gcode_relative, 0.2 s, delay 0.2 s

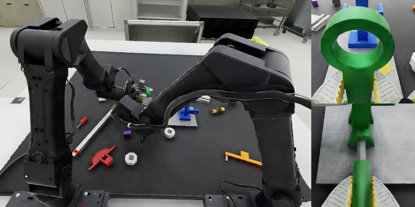R 291 62 36, 72 -1 -70, 0 -100 2, 15. L 359 65 91, 3 -97 -26, -100 -3 -2, 22. Camera -155 38 522, 76 -1 -65, 2 -100 4

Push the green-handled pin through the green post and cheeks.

T1 G91 G1 X-11.5 Y1.2 Z-5.1 A-0.5 B0.4 C1.0 S27.7
T2 G91 G1 X0.0 Y0.0 Z0.0 A0.0 B0.0 C0.0 S20.4
